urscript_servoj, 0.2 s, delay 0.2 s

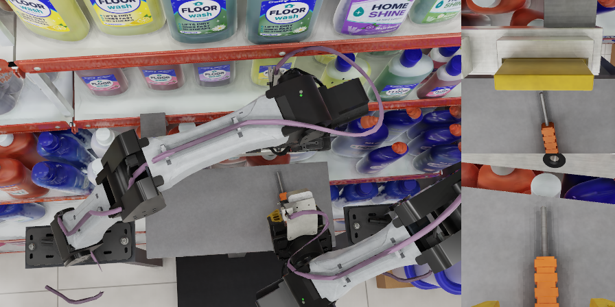R joints 116 93 44 -58 46 113, 29 -94 66, 74 12 -66, 17 -99 1, 40. L joints -72 124 123 -88 -7 -71, 151 -83 165, 12 2 -99, 0 -100 -2, 85. Camera -84 22 1116, 22 -1 -98, -6 -100 0
servoj([2.0163, 1.6284, 0.7652, -1.0187, 0.8081, 1.9765]) # right
rq_move(147) # right
servoj([-1.2502, 2.1726, 2.1545, -1.5295, -0.1202, -1.2459]) # left
rq_move(24) # left

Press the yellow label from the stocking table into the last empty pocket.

halt
